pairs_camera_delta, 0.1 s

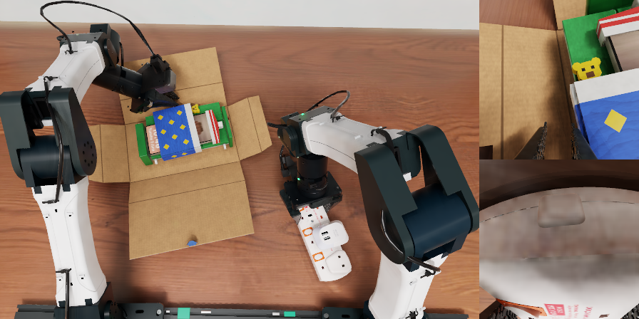R 155 119 738, 13 73 68, 95 -29 13, 66. L -163 -145 813, 73 21 65, 1 95 -31, 18. Camera 750, -1 -39 -92

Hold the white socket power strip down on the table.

R: position x=+6 y=-8 z=-10 rotation rx=+1.5 ry=+3.1 rz=+11.2 grip=-41 | L: position x=+3 y=-14 z=-39 rotation rx=+3.3 ry=+1.4 rz=-3.1 grip=+42
